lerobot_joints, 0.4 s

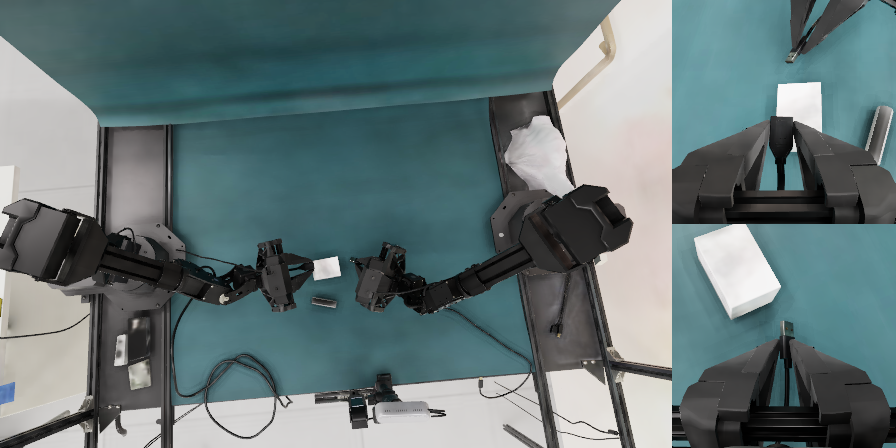R joints 26 20 33 103 -46 -75, -42 -43 46, 50 57 -65, 86 -41 30, 7. L joints -21 3 53 -67 -32 54, -42 79 85, 22 -78 -58, -97 -13 -20, 16. Camera -154 16 1007, 22 -1 -98, -9 -100 -1
{"right_j1.pos": 25.5, "right_j2.pos": 19.8, "right_j3.pos": 32.6, "right_j4.pos": 103.2, "right_j5.pos": -46.0, "right_j6.pos": -75.2, "right_grip.pos": 11, "left_j1.pos": -21.2, "left_j2.pos": 2.7, "left_j3.pos": 52.6, "left_j4.pos": -66.9, "left_j5.pos": -32.0, "left_j6.pos": 54.2, "left_grip.pos": 24}

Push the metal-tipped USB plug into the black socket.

{"right_j1.pos": 17.9, "right_j2.pos": 11.1, "right_j3.pos": 42.1, "right_j4.pos": 78.0, "right_j5.pos": -28.6, "right_j6.pos": -52.5, "right_grip.pos": 0, "left_j1.pos": -23.6, "left_j2.pos": 6.1, "left_j3.pos": 50.1, "left_j4.pos": -70.2, "left_j5.pos": -37.5, "left_j6.pos": 62.5, "left_grip.pos": 0}
